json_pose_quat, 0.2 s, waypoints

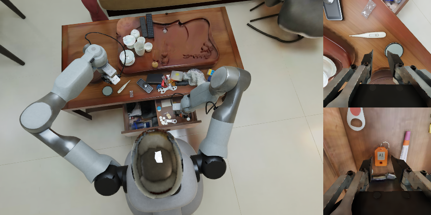R 314 -209 159, 0 -1 -100, 100 -10 0, 36. L 530 219 409, 0 0 -100, -64 77 0, 28. Camera 71 -14 1398, 25 -4 -97, -14 -99 0
{"right": {"position": [0.314, -0.209, 0.159], "rotation": [0.002, 0.740, 0.672, -0.004], "gripper": 0.036}, "left": {"position": [0.530, 0.219, 0.409], "rotation": [0.001, 0.338, -0.941, 0.000], "gripper": 0.028}}

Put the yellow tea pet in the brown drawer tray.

{"right": {"position": [0.315, -0.210, 0.200], "rotation": [0.000, 0.741, 0.672, -0.001]}, "left": {"position": [0.530, 0.220, 0.409], "rotation": [0.001, 0.337, -0.941, 0.001], "gripper": 0.027}}
